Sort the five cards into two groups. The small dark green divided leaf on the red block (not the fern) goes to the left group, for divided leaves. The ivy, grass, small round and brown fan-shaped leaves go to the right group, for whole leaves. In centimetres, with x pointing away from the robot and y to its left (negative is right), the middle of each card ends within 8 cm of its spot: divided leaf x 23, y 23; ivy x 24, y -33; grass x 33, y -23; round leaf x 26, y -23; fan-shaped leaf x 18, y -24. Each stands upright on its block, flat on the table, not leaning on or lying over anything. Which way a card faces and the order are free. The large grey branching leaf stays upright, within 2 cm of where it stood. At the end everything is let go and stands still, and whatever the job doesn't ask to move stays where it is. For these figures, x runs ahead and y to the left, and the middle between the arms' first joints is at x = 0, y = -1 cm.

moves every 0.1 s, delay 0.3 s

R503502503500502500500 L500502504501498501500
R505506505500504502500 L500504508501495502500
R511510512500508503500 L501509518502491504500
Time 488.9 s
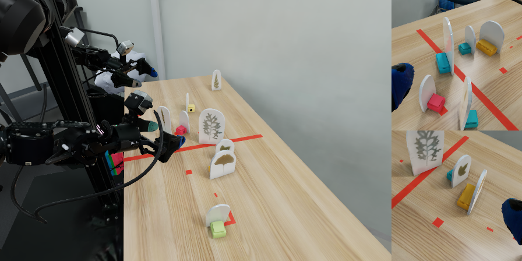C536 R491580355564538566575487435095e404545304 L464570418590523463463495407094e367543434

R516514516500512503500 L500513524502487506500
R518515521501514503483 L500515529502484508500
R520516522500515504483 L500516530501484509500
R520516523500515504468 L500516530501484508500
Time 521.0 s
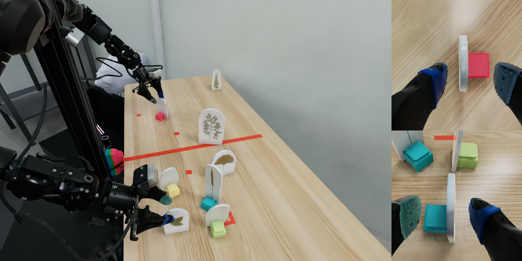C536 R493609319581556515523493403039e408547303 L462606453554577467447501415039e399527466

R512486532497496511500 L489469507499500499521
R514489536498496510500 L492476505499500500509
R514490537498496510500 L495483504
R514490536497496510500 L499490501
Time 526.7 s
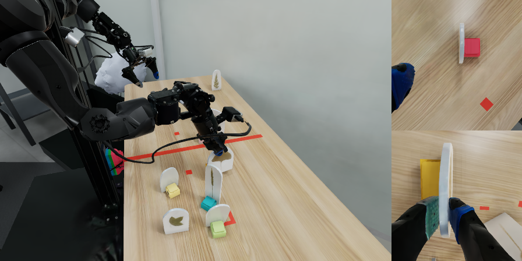C536 R522609362533594511545495411006e459554326 L455590457554577467448500415093e393510467

hold
R497498497500499500495
R493496494
R486493487500497500495
R481491484500496500495
R478491479499496499495
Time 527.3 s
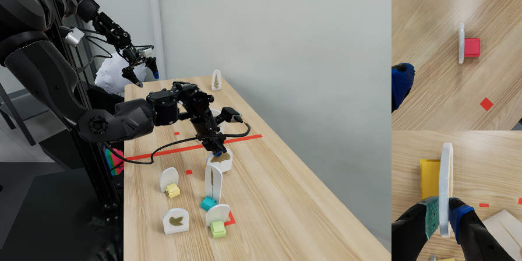C536 R521608361533594512545495411006e457554323 L455590457554577467448500415093e393510467

R475491480500496499495
R474492479500495500495
R474493479500495500495
R474494479500495499495
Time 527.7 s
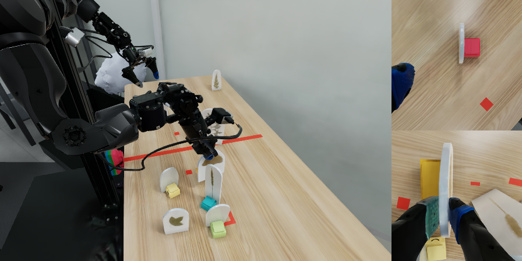C536 R512604353533594513550495413006e451553314 L455590457554577467448500415093e393510467

R473495479500495499495
R474497479500495499495
R473499479500495500495
R472503480500495500495
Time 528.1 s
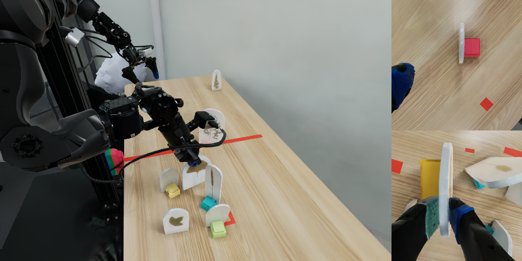C536 R503602345532594515554495416006e443549304 L455590457554577467448500415093e393510467

R472504480500495500495
R470507481499495501495
R471508481499495501495
R473512483500496502495
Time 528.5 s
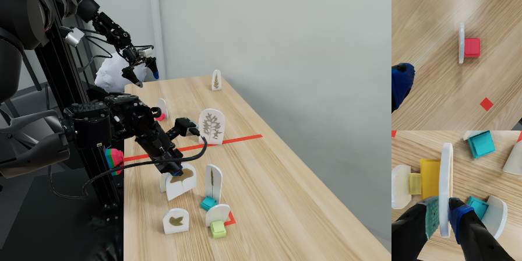C536 R493602337532593517559495419006e434541294 L455590457554577467448500415093e393510467

R478513485499497501495
R483512488
R487511490
R491510492500499501495
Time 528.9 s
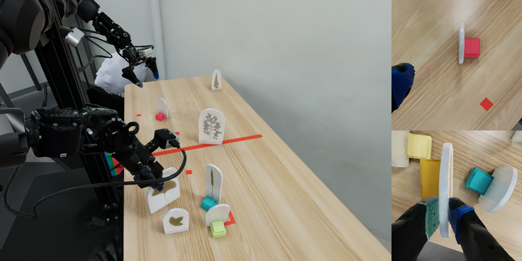C536 R481606330530594519564496423006e428532289 L455590457554577467448500415093e393510467

R493509494
R495508495499499500495
R495507496
R495506498
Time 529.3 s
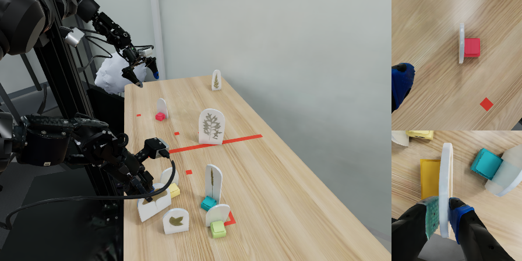C536 R477610327529594519565496424006e426530288 L455590457554577467448500415093e393510467

R495507498
R496508499
R497508499
R498505500
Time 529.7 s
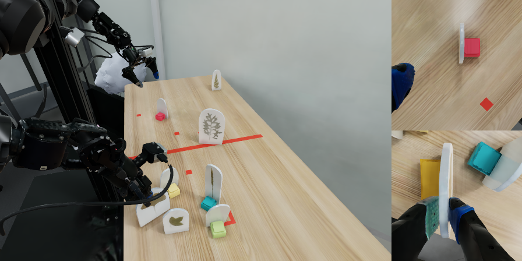C536 R477611326529594518565494425006e425530288 L455590457554577467448500415093e393510467

R502502501
R501501501
hold
hold
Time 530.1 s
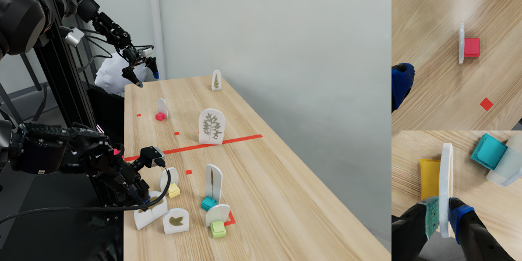C536 R475613325528594518566495425006e425530288 L455590457554577467448500415093e393510467

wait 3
R500501500501499500535
R500500500501500500535
R500499500500500500526
R501499500500500500507
R500496500
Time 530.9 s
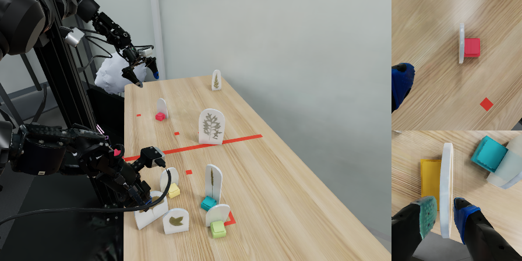C536 R475614326529594519566495425023e425531288 L455590457554577467448500415093e393510467

R499492499
R495483498
R494476495
R494472493500499500517
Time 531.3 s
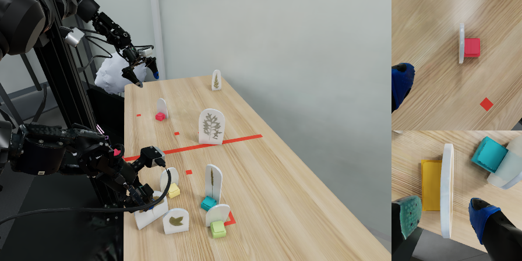C536 R475613326529594520566495425039e425529288 L455590457554577467448500415093e393510467

R495471490499499500517
R498472486499499500540
R499473484500499500539e464499506
R501475482500500500526e465505508
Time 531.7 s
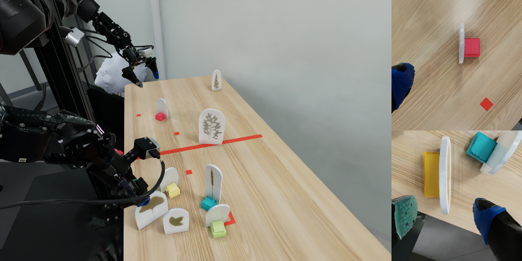C536 R474604323529594519565495425050e423521286 L455590457554577467448500415093e393510467

R504476483500501499508
R505482488
R502488492e487510506
R499495496e490511506
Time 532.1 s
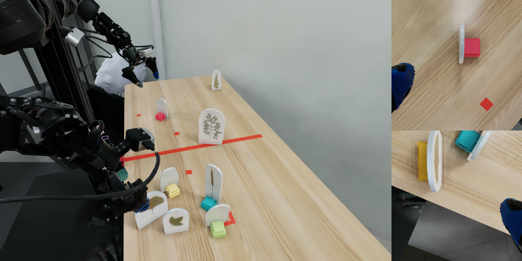C536 R473594317528594519566495425092e412519288 L455590457554577467448500415093e393510467

R503496500
R503498501
R502498501
R501499501
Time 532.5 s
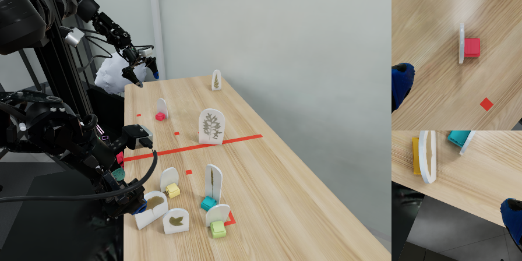C536 R473590314528594519566496425093e407521290 L455590457554577467448500415093e393510467

R501499500
hold
hold
hold
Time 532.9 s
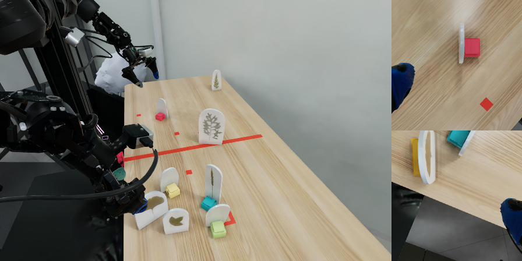C536 R474590314528594519566495425093e407521290 L455590457554577467448500415093e393510467

hold
hold
hold
hold
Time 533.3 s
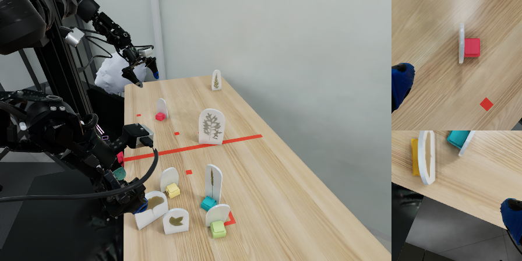C536 R474590314529594519566495425093e407521290 L455590457554577467448500415093e393510467

hold
hold
hold
hold
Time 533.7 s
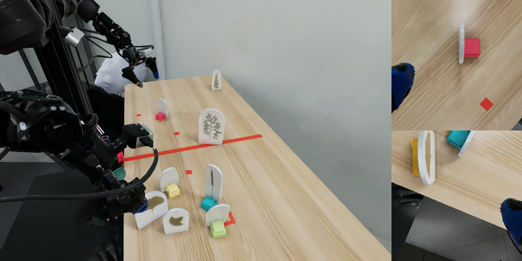C536 R474590314529594519566495425093e407521290 L455590457554577467448500415093e393510467

done
